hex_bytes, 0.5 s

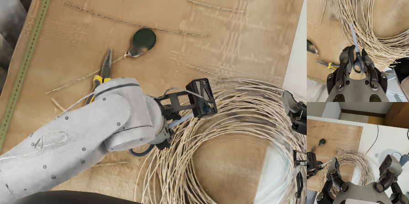R 285 828 202, 7 59 80, 100 -1 -8, 121. L 29 993 176, 31 95 9, 28 0 -96, 17. Camera 1060, 0 97 22, 100 0 0

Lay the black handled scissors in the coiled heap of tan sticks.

800800800800800800000A94A428D1714810AB3FBB
